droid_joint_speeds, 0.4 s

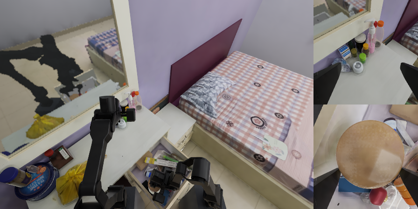R joints 70 115 27 17 0 0, 95 30 -115, 11 31 -94, 94 -35 -1, 85. L joints 0 71 75 -44 -1 0, 358 233 289, 77 1 -64, 2 -100 0, 86. Camera -97 46 885, 64 -1 -77, -2 -100 0

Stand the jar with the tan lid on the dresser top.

[-0.01, 0.04, 0.07, -0.03, 0.00, -0.01, 0.00, 0.00, 0.00, 0.00, 0.00, 0.00, 0.00, 0.00]
